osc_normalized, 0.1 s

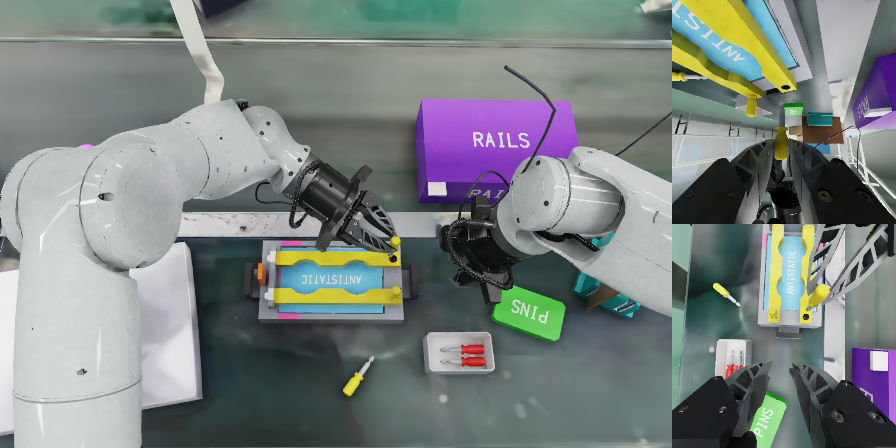R 328 -185 134, 0 26 -96, 100 2 0, 27. L 371 -87 129, -40 -79 -45, 89 -45 0, 14. Camera 96 -2 859, 38 0 -92, 1 -100 1

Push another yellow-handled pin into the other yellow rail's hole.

[0.000, 0.000, 0.000, 0.000, 0.000, 0.000, 0.29, 0.004, 0.000, -0.026, -0.002, -0.002, 0.005, 1.00]
